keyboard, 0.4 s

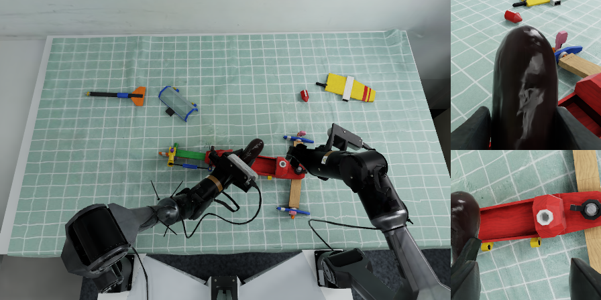R 189 710 244, -27 89 37, 88 38 -28, 55. L 60 813 285, 64 39 66, 72 1 -70, 38. Camera 928, 0 93 36, 100 0 0

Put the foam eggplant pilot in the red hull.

R> a13 r3 s24 i1 q6 j10 L> a18 r1 s47 k3 e7 l5 x4
